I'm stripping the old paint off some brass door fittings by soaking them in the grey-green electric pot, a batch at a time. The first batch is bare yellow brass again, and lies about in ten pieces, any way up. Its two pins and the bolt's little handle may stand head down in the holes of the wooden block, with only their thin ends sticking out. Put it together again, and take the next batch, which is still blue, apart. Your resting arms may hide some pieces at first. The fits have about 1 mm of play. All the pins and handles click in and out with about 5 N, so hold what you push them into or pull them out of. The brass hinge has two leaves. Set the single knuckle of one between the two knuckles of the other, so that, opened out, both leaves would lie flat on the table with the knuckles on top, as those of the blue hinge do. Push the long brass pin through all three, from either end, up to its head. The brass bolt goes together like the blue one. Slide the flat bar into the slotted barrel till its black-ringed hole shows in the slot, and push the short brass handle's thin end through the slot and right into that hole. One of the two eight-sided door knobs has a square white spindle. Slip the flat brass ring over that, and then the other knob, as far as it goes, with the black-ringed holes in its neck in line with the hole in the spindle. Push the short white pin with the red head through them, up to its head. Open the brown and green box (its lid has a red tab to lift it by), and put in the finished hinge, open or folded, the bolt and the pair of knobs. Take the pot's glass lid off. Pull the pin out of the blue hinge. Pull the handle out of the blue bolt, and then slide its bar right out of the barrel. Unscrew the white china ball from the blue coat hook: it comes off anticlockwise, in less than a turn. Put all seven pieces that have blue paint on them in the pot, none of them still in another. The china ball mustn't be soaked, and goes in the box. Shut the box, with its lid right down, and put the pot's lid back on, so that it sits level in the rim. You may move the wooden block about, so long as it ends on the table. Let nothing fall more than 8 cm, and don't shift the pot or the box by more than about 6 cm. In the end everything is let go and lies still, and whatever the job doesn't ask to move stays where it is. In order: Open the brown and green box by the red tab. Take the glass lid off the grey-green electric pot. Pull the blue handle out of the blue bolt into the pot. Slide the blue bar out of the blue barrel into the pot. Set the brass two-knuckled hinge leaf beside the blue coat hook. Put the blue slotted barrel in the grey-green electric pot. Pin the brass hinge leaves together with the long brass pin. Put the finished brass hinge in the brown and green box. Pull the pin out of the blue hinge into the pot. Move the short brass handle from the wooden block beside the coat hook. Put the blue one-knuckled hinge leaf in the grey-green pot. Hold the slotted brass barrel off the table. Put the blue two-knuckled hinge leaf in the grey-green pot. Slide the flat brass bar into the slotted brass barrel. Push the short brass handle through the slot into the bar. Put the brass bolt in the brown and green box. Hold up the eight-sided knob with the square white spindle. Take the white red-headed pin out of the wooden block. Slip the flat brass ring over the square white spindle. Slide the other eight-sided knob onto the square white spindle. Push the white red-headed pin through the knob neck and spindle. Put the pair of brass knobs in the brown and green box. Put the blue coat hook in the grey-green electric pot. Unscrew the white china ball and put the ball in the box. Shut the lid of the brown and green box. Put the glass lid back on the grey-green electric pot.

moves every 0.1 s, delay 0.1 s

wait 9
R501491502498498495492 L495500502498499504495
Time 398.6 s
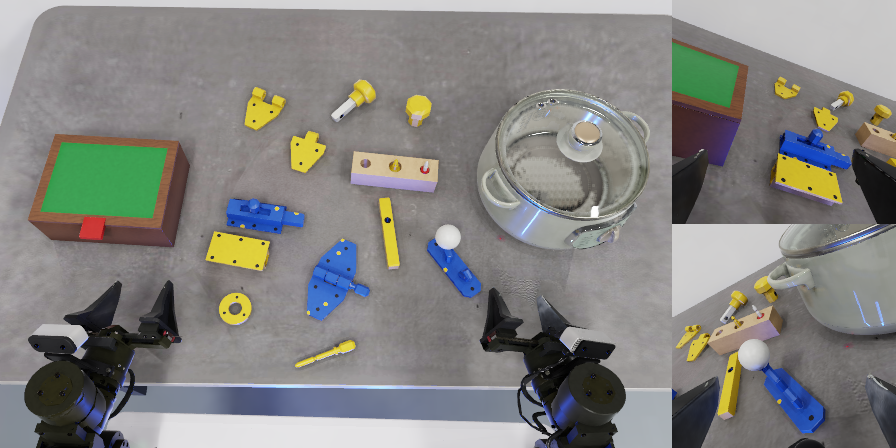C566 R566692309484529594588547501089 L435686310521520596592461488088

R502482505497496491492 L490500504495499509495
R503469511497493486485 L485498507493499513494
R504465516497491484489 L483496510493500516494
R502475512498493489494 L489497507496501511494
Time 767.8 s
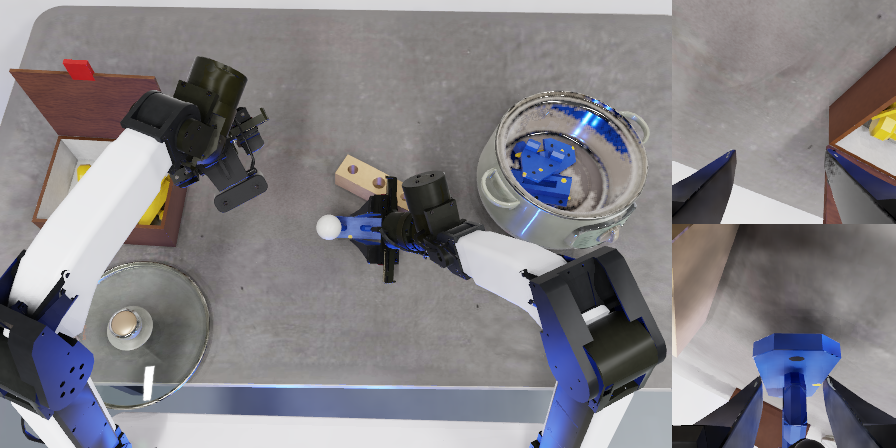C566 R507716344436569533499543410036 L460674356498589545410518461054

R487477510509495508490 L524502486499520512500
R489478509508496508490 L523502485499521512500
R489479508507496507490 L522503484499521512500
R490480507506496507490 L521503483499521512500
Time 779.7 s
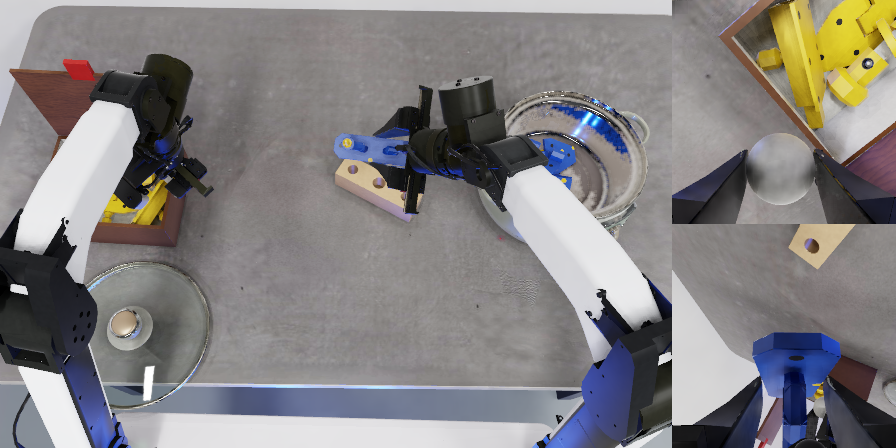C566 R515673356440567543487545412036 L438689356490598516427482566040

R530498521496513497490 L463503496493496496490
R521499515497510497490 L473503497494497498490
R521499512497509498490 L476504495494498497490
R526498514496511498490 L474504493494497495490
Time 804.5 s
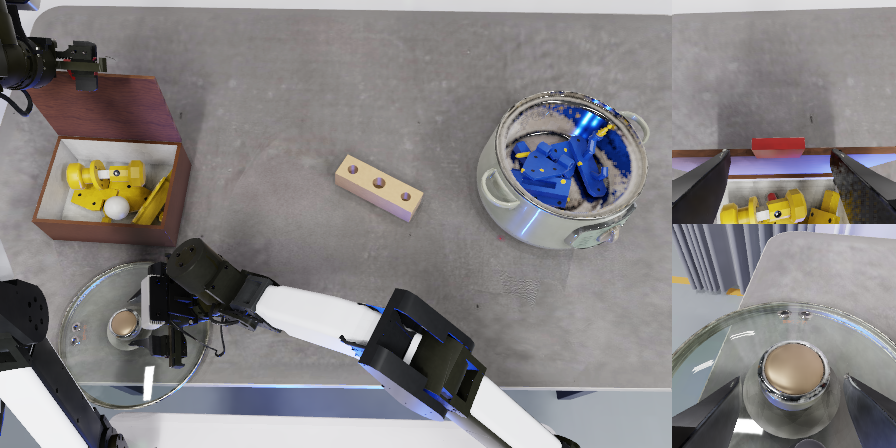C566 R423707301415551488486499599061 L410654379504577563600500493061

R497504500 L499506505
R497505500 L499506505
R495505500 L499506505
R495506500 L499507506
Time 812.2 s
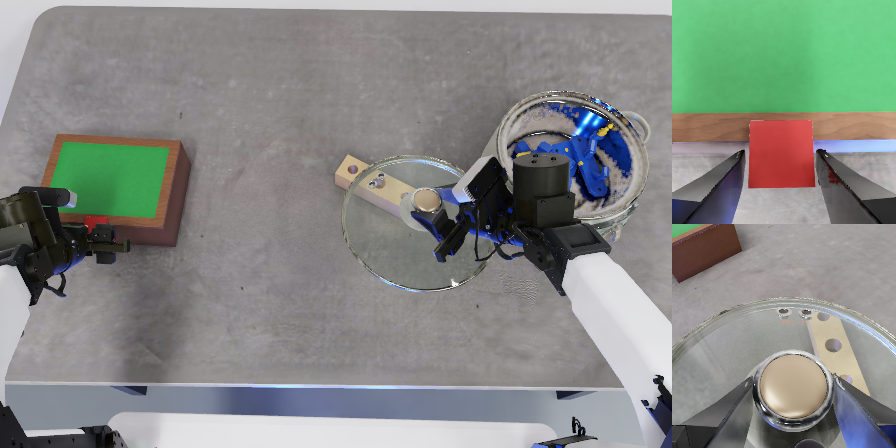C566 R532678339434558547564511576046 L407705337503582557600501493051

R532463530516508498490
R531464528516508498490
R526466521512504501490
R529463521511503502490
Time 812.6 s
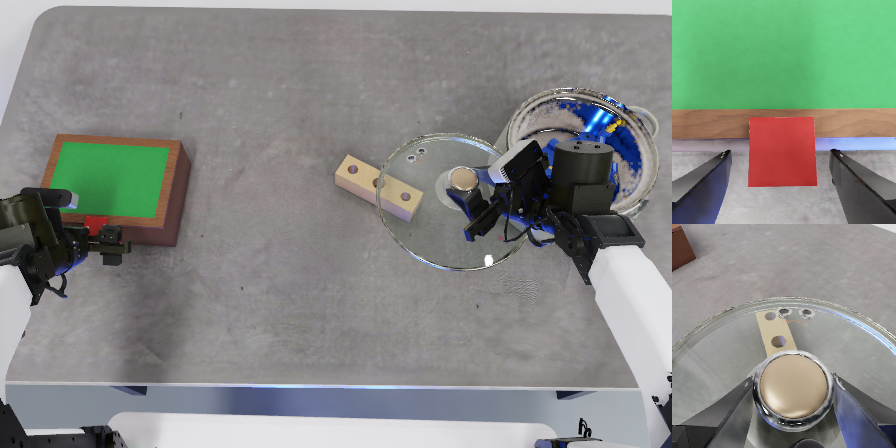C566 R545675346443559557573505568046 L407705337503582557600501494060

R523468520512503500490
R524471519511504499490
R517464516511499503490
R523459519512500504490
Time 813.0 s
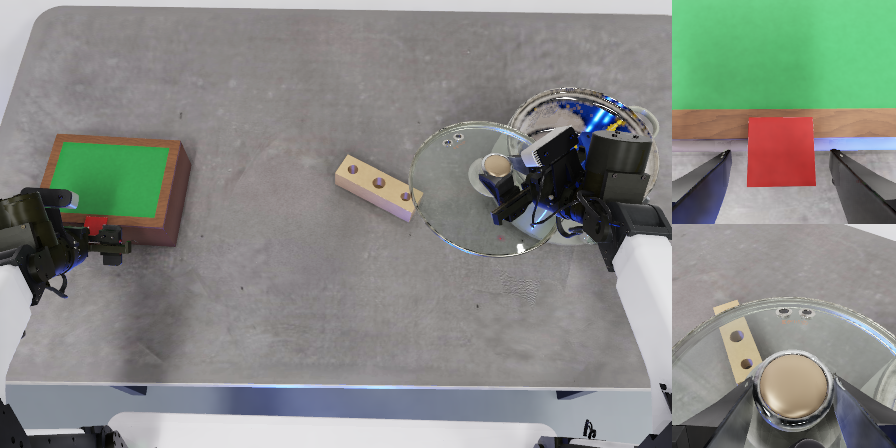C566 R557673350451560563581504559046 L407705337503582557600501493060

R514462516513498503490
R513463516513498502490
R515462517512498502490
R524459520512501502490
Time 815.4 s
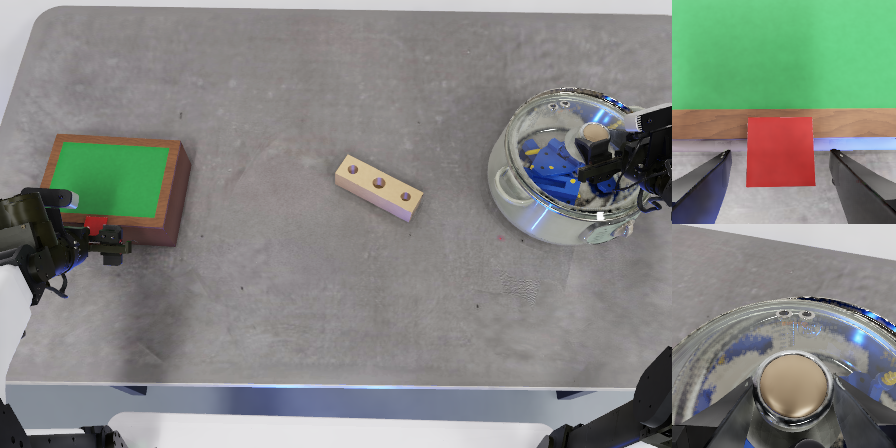C566 R596675365472557577594503533046 L407705337503582557600501493060

R492488506508494499490
R492487505507494499490
R492487504506494499490
R492487504506494499490
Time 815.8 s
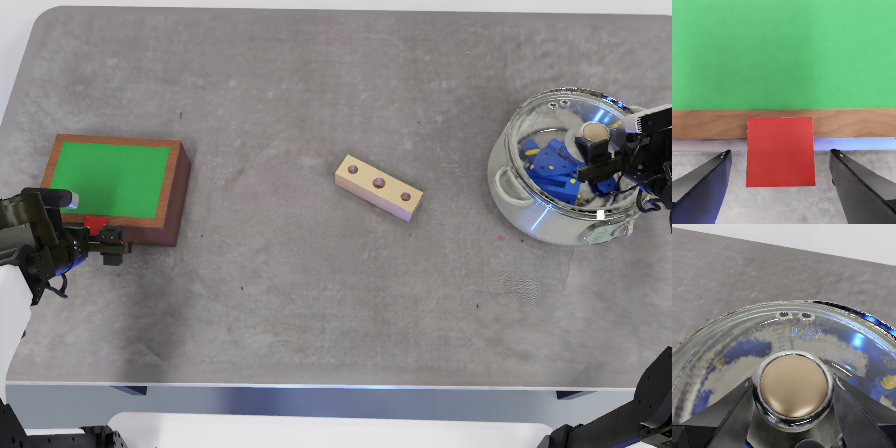C566 R596675366471556578594502533046 L407705337503582557600501493060

R491488504506494499490
R492487504506494499490
R492488504506494499490
R492489504505495500490
R493490503504497501490
R499490502504499501490
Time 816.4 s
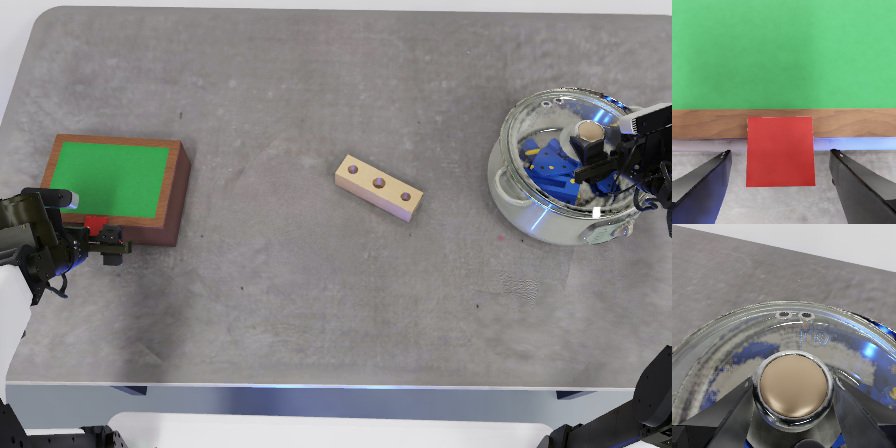C566 R594675366468554578593501538046 L407705337503582557600501493060

R503491502503501500490
R502493502
R502495501
R501495501
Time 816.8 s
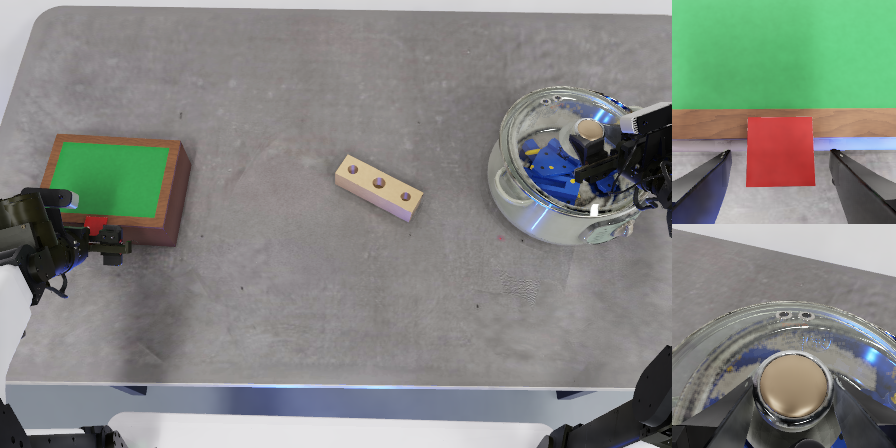C566 R594674366467553578592501538046 L407705337503582557600501493060

R501496501
R501498501
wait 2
R500501501 L499486493
R500503500 L499474488
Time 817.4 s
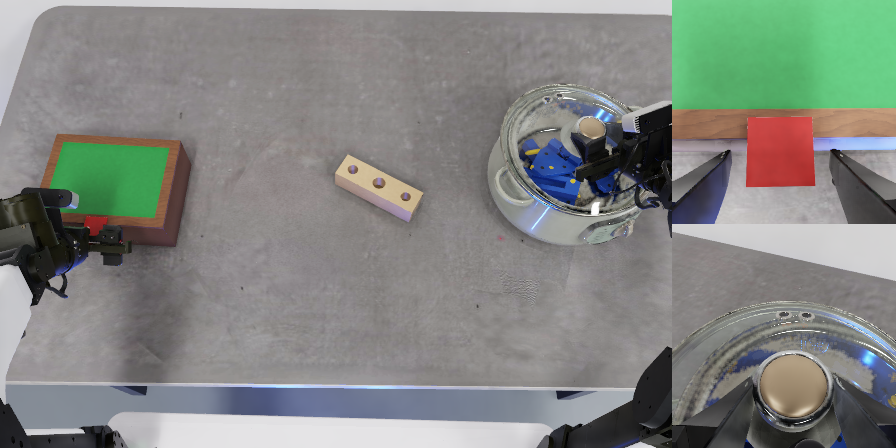C566 R594673366468552579593500538046 L407705336503583556600500493060

R501504500 L499472488
R500506500 L499478489
R500508499 L499482489
R500509499 L499482492
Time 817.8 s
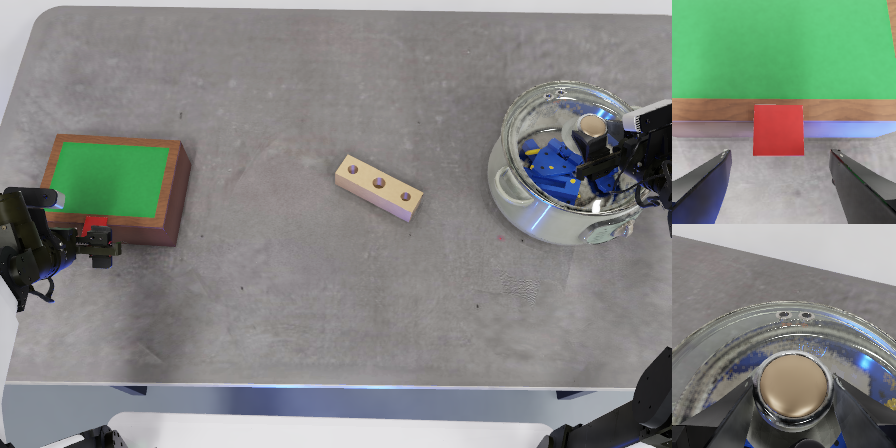C566 R594672367468551580593499538046 L407697333503582557600500494060

R500509499 L499485494
R500509499 L499488495
R500509499 L499490496
R500509498 L499491497
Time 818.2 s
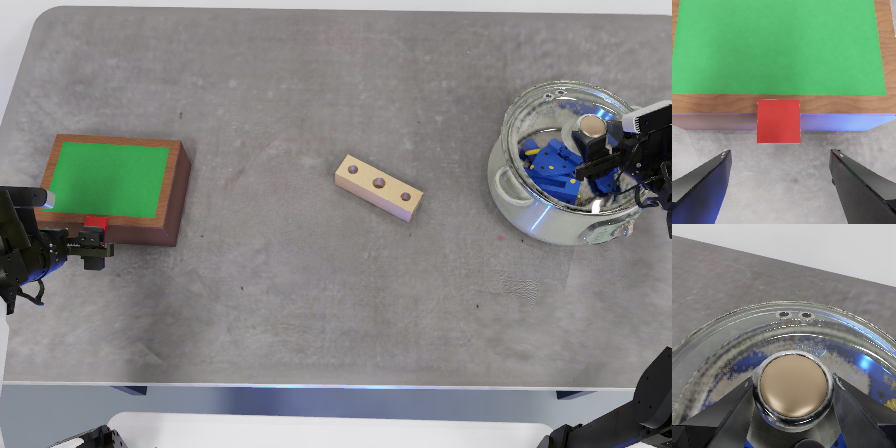C566 R594672367468551580593499538046 L407691330504583556600500494060

R500511498 L499494499
R500513499 L499496500
R500512499 L499497500
R500513499 L499497501
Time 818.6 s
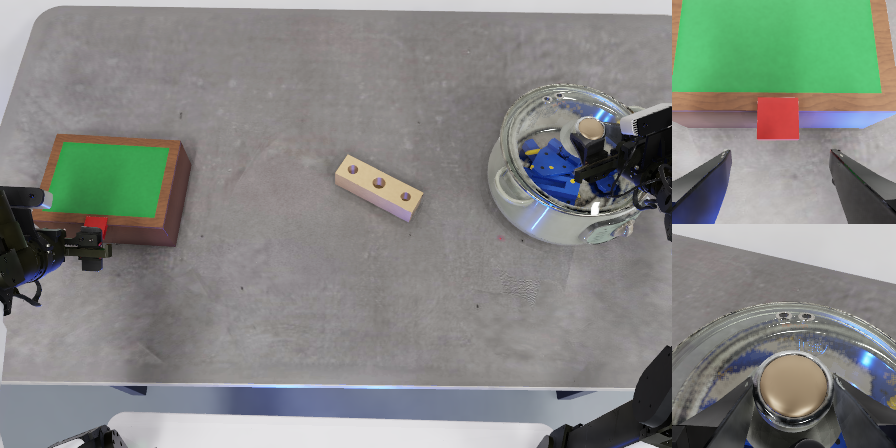C566 R594674367468551580593499537046 L407690329504583556600500494060

R500513499 L499497501
R500512498 L499497501
R500511498497500500520 L499498501
R500511498497500500520
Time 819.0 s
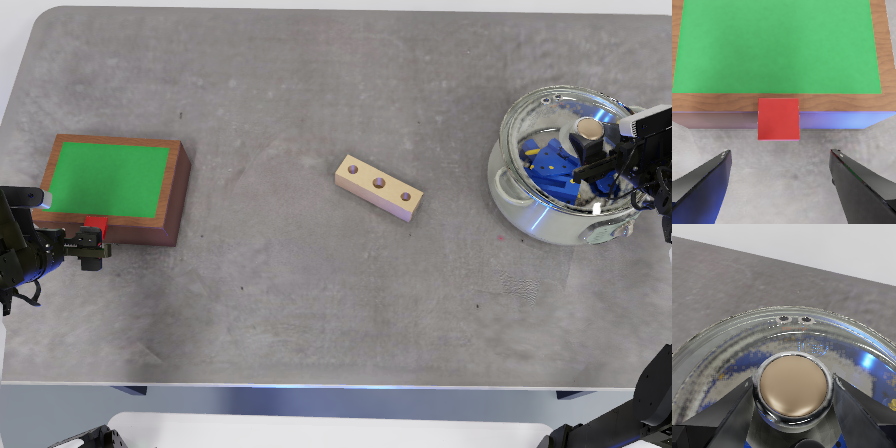C566 R594674367468550581593499538047 L406690329504583556600500494060

R500511497497500500518
R501515495495501500500
R501515495494502500500
R501513496495502500500
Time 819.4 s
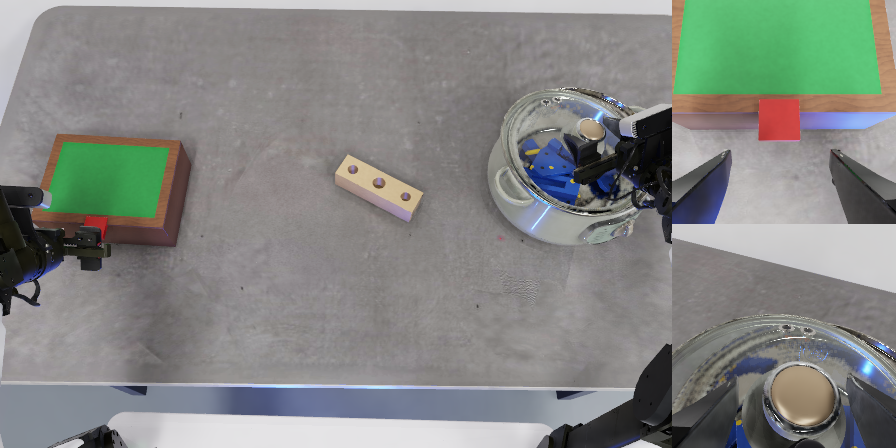C566 R594674367467549581592498539065 L406690329503582556600500494060

R501509498497501500500
R501505499
R501502500
hold
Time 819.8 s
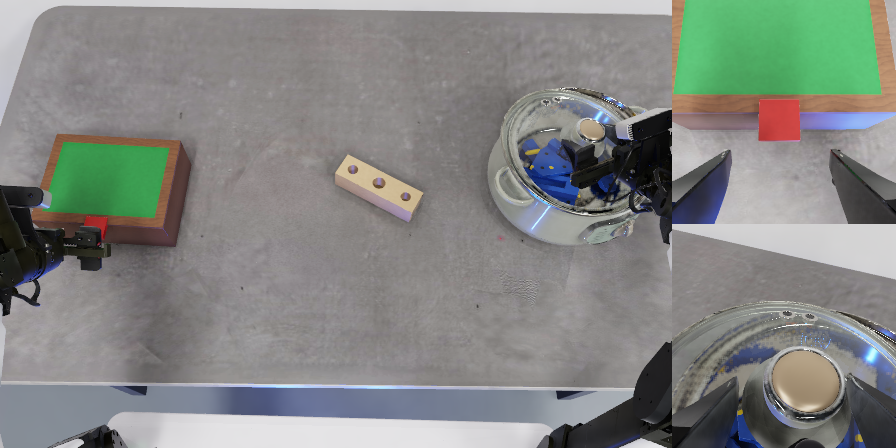C566 R594676367468551580592499538065 L406690329503582557600500494060

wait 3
R505488489
R510475477
R512465470
R509463470
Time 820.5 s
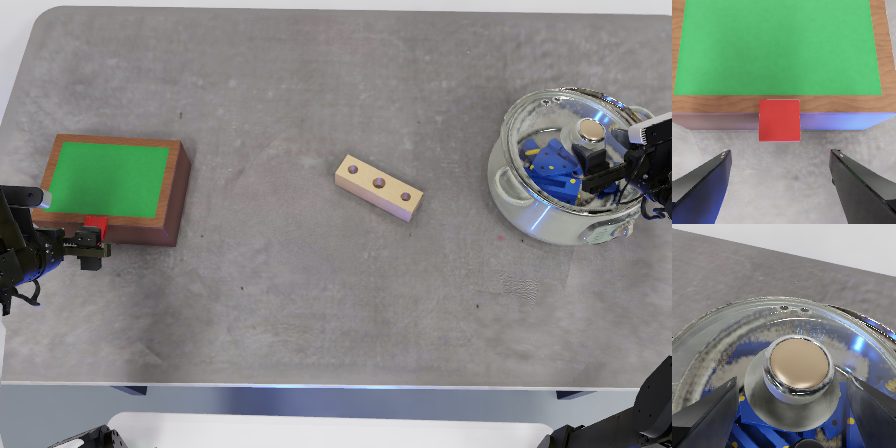C566 R597672362469552580593499537065 L406690329503582557600500494060

R503476482
R499489493
R497497499
R498496500
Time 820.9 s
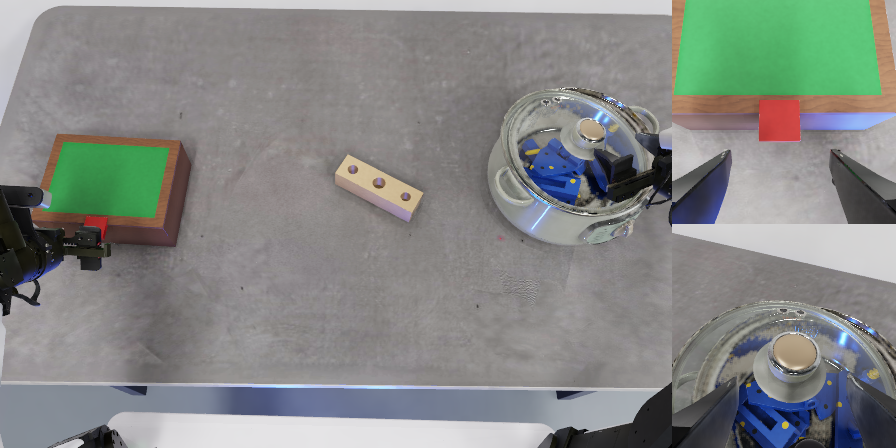C566 R599665356469552579593499537065 L406690329503582557600500494060

R498496500
R498496500
R499496500
R499497500
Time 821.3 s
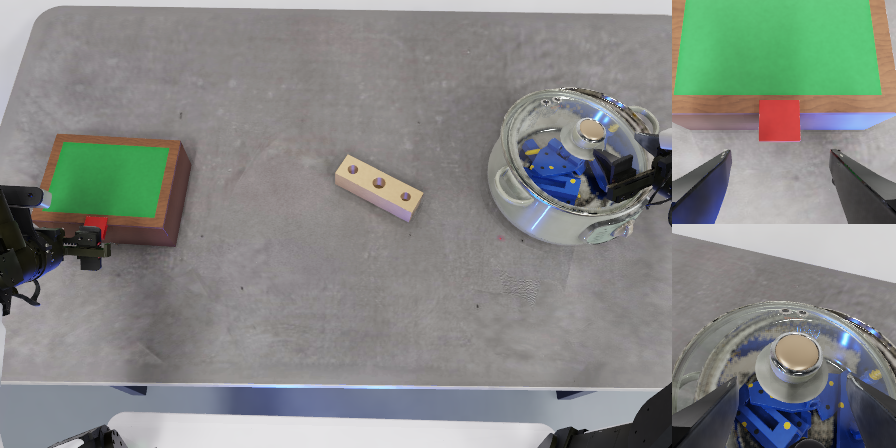C566 R599665356468552579593500538065 L406690329503582557600500494060

R500498500
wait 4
R503501498499500502500
R505503496498500505500
R505508499498500507500
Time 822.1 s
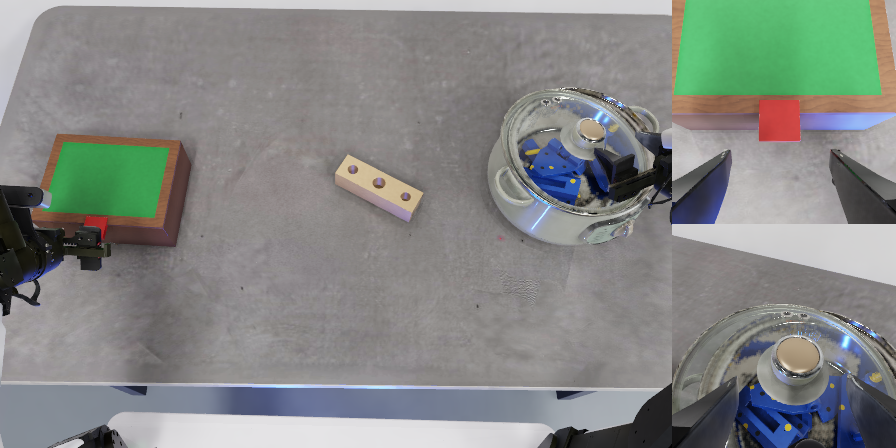C566 R599664355467551579592501538065 L406690329503582557600500494060

R504512502498500507500
R502510503499500506500
R499508503499500504500
R498508504
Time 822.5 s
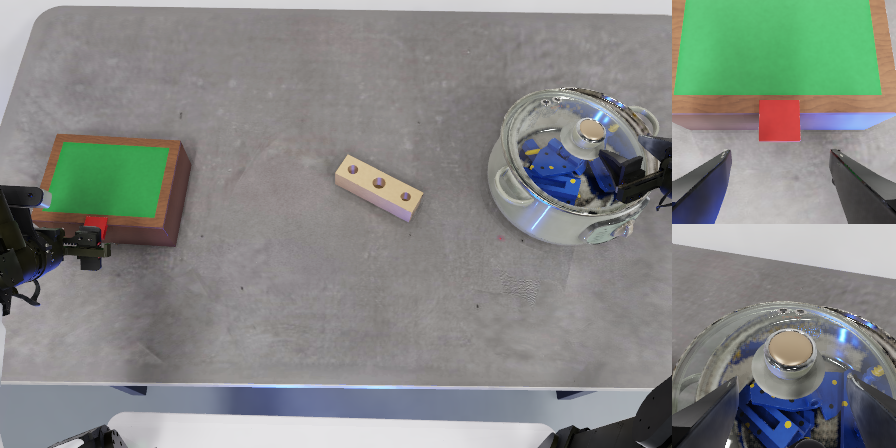C566 R601666356464549579592507538065 L406690329503582557600500494060

R497509506
R496510506
R498508504
R500507502
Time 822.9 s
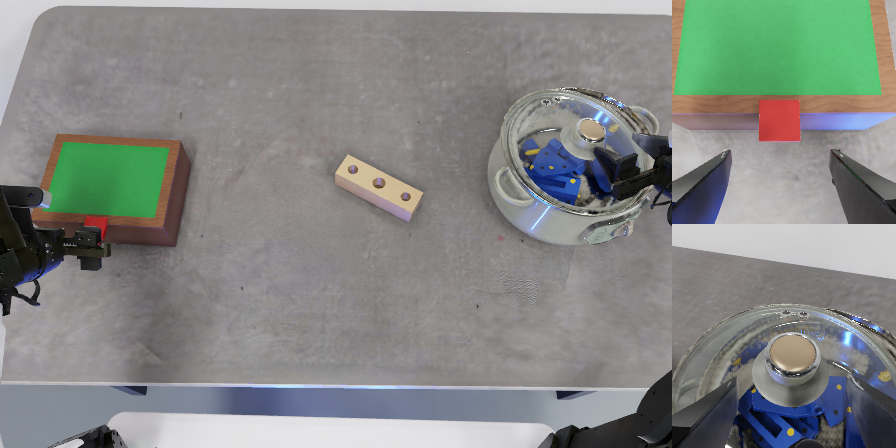C566 R600667357462549579592508539065 L406690329503582557600500494060

R501506501
R501506501
R501506501
R500505500
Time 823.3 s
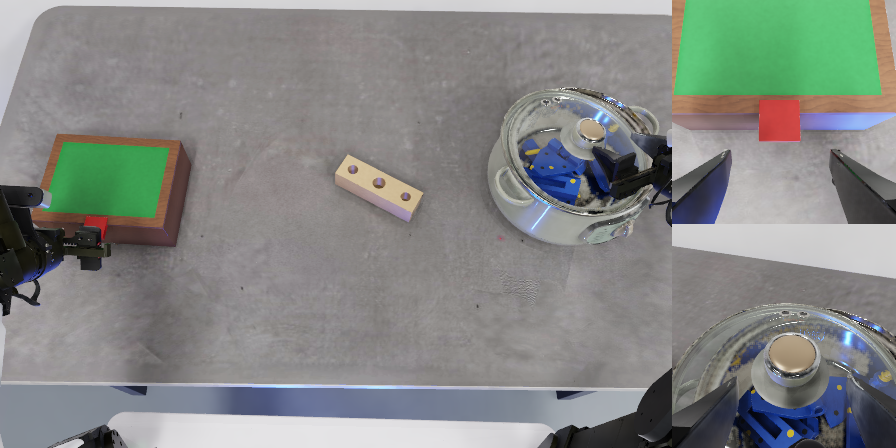C566 R600668358462549579592509538065 L406690329503582557600500494060

R500503500
hold
hold
hold
